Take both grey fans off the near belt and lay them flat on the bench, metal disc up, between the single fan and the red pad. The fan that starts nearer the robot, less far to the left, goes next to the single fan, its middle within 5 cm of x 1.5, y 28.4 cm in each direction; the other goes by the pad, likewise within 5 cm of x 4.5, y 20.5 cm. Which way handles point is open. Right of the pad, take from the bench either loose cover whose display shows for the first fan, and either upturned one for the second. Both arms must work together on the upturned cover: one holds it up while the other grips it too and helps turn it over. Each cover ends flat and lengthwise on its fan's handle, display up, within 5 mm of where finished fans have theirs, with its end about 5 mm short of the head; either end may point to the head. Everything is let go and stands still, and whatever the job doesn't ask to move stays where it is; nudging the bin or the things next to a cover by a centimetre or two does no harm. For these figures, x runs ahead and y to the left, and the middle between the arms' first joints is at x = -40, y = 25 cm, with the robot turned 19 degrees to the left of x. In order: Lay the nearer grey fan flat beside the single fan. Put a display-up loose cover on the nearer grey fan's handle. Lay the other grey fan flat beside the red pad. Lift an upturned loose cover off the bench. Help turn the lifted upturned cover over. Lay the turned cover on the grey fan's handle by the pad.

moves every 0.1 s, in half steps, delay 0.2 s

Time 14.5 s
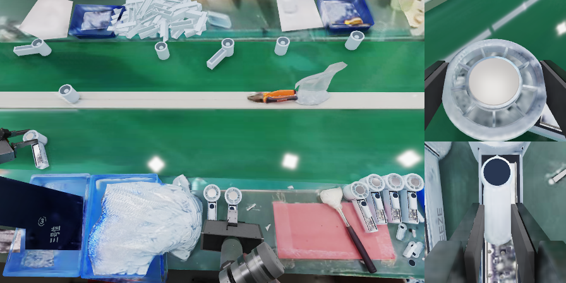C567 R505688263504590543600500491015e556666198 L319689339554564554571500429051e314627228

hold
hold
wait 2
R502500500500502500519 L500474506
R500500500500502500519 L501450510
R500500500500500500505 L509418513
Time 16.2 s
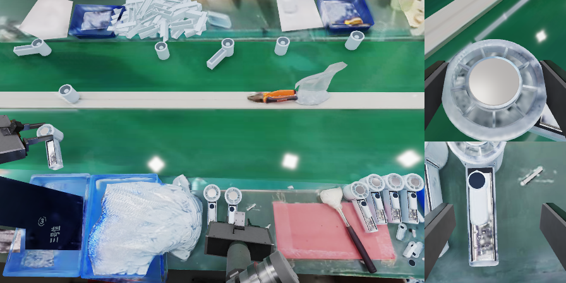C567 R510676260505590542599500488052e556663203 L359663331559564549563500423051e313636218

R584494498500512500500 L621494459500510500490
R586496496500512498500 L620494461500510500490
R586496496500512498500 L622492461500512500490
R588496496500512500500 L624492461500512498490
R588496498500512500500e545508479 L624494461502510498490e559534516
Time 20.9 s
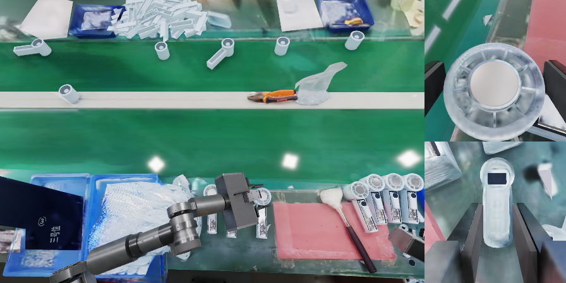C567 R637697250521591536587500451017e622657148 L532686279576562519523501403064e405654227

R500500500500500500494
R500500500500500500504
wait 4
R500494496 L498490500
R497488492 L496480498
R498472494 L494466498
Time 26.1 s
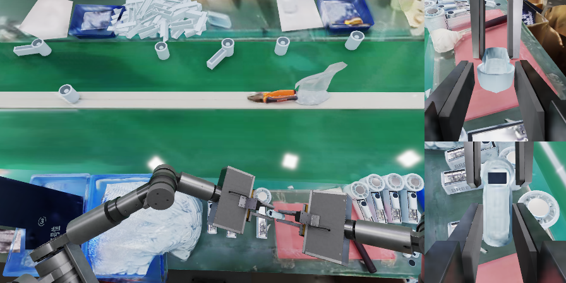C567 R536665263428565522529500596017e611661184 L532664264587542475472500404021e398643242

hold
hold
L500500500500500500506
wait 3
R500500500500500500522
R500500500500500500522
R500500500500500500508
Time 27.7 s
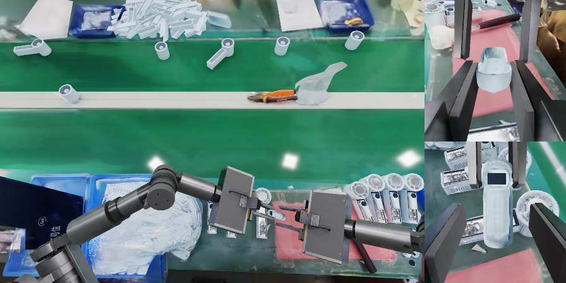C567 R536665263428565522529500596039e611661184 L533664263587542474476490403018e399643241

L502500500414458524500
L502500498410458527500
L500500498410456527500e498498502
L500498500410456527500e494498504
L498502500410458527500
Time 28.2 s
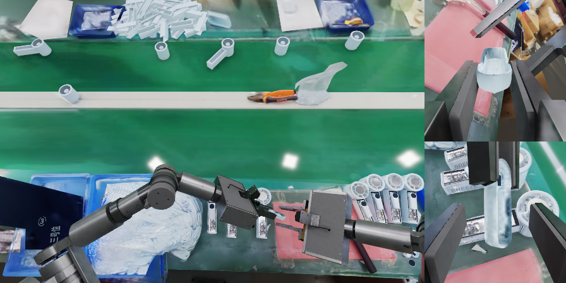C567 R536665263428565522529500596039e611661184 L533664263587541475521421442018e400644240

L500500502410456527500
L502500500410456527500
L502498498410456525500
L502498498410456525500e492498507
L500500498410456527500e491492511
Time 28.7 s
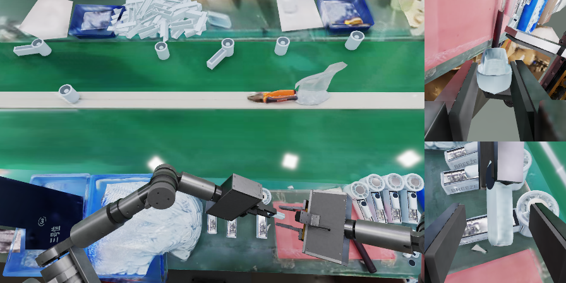C567 R536665263428565522529500596039e611661184 L533664264587542475549421537018e401645239

L496504500418460526500
L500500500423464522500
L502500500445474516500
L502500500465482511500e489490513
L500498498482492503500e487490515
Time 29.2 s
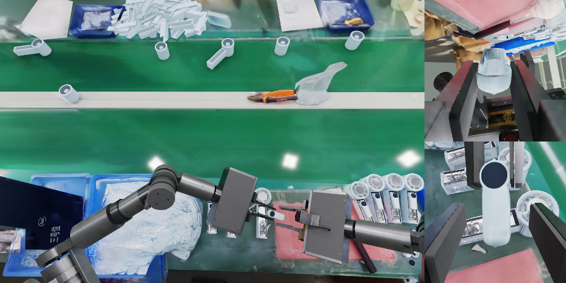C567 R536665263428565522529500596039e611661184 L533664264587542475533488594018e401645239

L496504502
hold
hold
hold
hold
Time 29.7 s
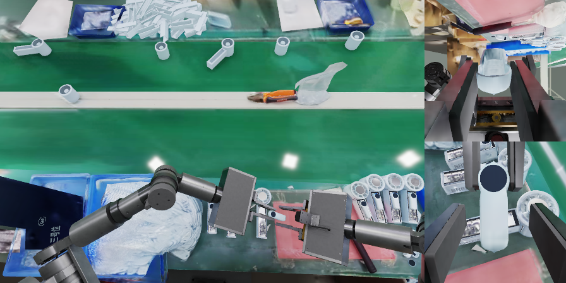C567 R536665263428565522529500596039e611661184 L533664263587542475528500596018e400644240

R502502498
R506504494
R504504496500500500471
R502502498500500500471
R500500500500500500489
R500500500500500500494
R500500500500500500494
R500500500500500500494
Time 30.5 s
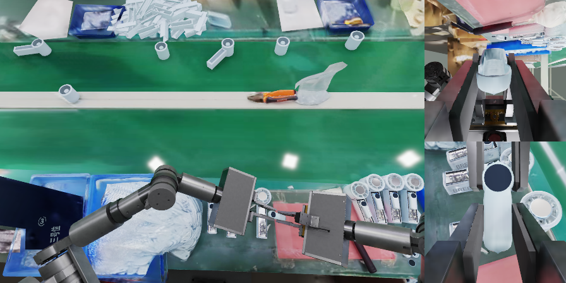C567 R536666262427565522528500596016e611661184 L533664263587542474528500596018e400644240

R500500500500500500504
hold
hold
hold
L500500500500500500521
L500500500500500500521
L500500498500500500507
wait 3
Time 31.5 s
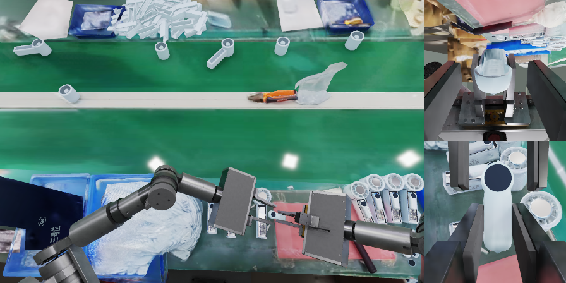C567 R536666262427565522528500596016e611661184 L533664263587542474528500596039e399644240

L484492505
L469484510
L453480515
L445476518
R504502502496510498500 L429470523e435492523
R506504504494522496500 L416462526e426488525
R508508505493532492500 L414466530
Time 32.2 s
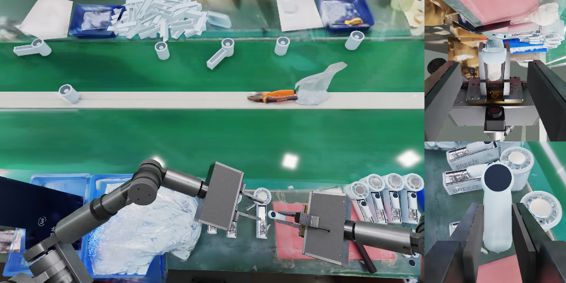C567 R536666262428565522530500595016e610662183 L523659266587541474528500596039e391644242

R510510505489540491500 L422466530
R510510503487544491500 L441476520
R512510505489546491500 L459484517
R510508505489546491500 L480492507
R508506505489546491500 L494498502
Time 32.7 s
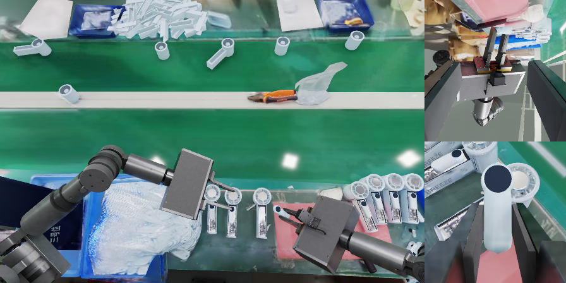C567 R540668264445573539562505578016e609663180 L505650272587542475528500596039e377642246

R509506507489546493500
R506506506489546493500
R506506506489546491500
R501504508489546491500
R497504508489546493500
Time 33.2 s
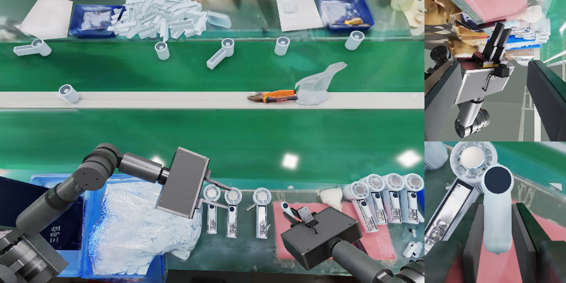C567 R545672265473583549592506540016e599666185 L503649273587542475528500596039e375642246

R494504506489544493500
R494508504489538493500
R492508505492534495500
R480518503496518498500
R468530500
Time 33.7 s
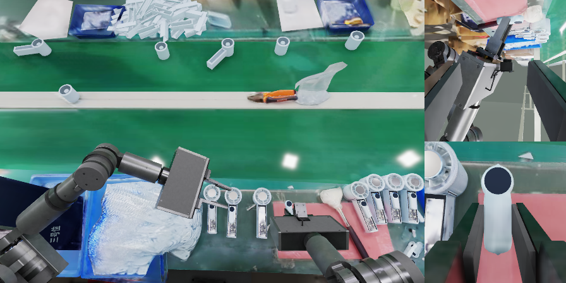C567 R547674267501589545600500498016e584666195 L503649273587542475528500596039e375642246

R482522497
R494508496
hold
hold
hold
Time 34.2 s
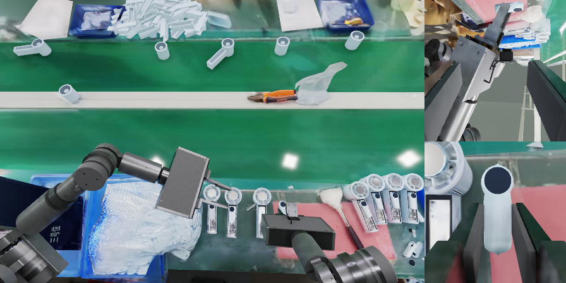C567 R543679267504590544600499493016e579667195 L503649273587542475528500596039e375642246

R484506495
R467514492
R455518487
R449520486500500498500
R455522487
R463522491
R478520496
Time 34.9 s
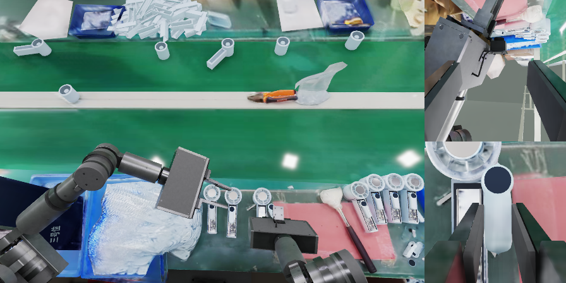C567 R534682265505589544600498492016e574668194 L503649273587542475528500596039e375642246

R490518497
R496518498
R498518500
R500512500
R502504498
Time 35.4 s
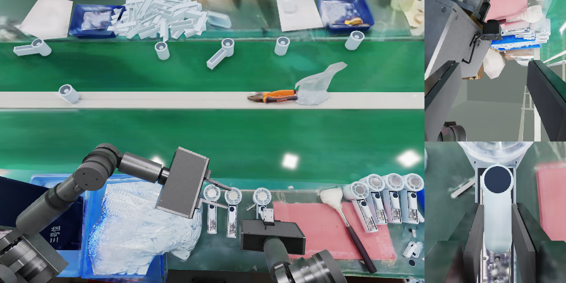C567 R529687264504589545600499493016e572669191 L503649273587542475528500596039e375642246

hold
hold
hold
R500500500502500500518
R500500500502500500518
R500500500500500500506
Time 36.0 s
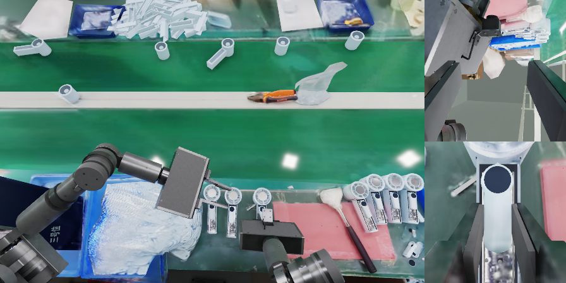C567 R529688264504589544600499493022e572670190 L503649273587542475528500596039e375642246

hold
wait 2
R500480496
R500460494
R497438492
R495422488
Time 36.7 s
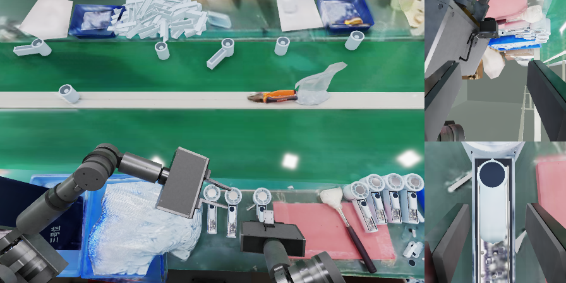C567 R529686263505590544600498492034e572669191 L503649273587542475528500596039e375642246

R495428492
R496442494
R496468498
R496490502
hold
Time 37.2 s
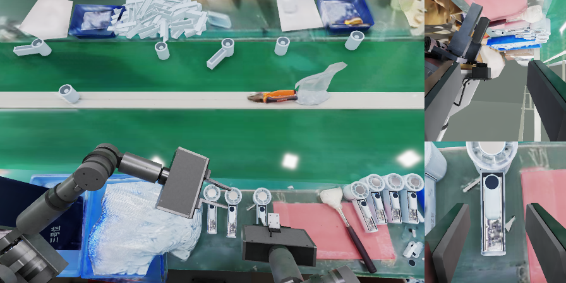C567 R529671260505590544600498492034e566665201 L503649273587542475528500596039e375642246

hold
hold
hold
hold
hold
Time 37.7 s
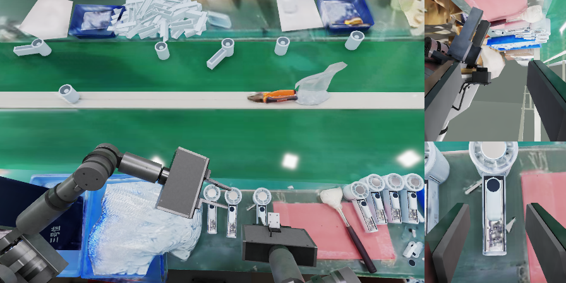C567 R529670260505589545600498492034e566665202 L503649273587542475528500596039e375642246

hold
hold
hold
hold
hold
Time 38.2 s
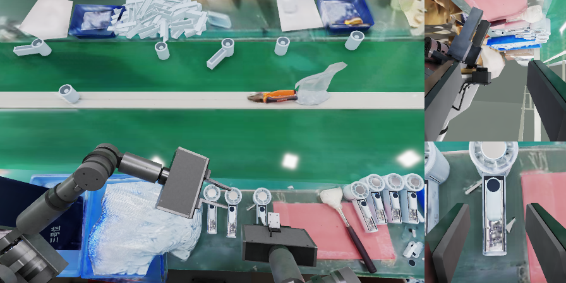C567 R529670260505589545600498492034e566665202 L503649273587542475528500596039e375642246

hold
hold
hold
hold
hold
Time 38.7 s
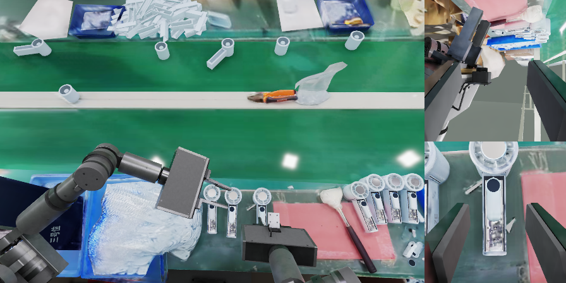C567 R529670260505589545600498492034e566665202 L503649273587542475528500596039e375642246

done
